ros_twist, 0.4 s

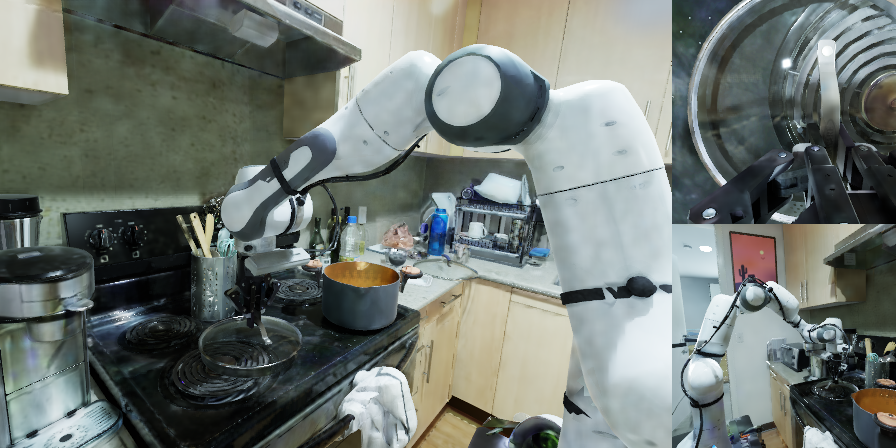R 630 1 74, 0 0 -100, 14 99 0, 14. Camera 77 464 432, 58 -79 -17, -80 -60 6

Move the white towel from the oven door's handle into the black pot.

twist: {linear: {x: -0.002, y: -0.001, z: 0.029}, angular: {x: 0.01, y: 0.00, z: 0.00}}
gripper: {position: 0.057}
